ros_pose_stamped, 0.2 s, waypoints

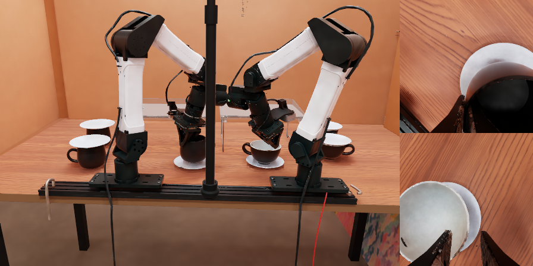R 182 -180 96, 35 -37 -86, -86 -50 -13, 27. L 184 108 88, 7 29 -95, 70 -69 -16, 7. Camera -806 8 443, 95 5 -31, 5 -100 0
right_pose: {position: {x: 0.1820, y: -0.1799, z: 0.0959}, orientation: {x: 0.828, y: -0.494, z: 0.254, w: 0.072}}
right_gripper: {position: 0.0270}
left_pose: {position: {x: 0.1841, y: 0.1084, z: 0.0876}, orientation: {x: -0.915, y: -0.372, z: -0.091, w: 0.124}}
left_gripper: {position: 0.0070}

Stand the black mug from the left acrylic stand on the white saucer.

right_pose: {position: {x: 0.1821, y: -0.1800, z: 0.0958}, orientation: {x: 0.828, y: -0.493, z: 0.255, w: 0.072}}
right_gripper: {position: 0.0260}
left_pose: {position: {x: 0.1868, y: 0.1120, z: 0.0874}, orientation: {x: -0.912, y: -0.373, z: -0.112, w: 0.129}}
left_gripper: {position: 0.0000}
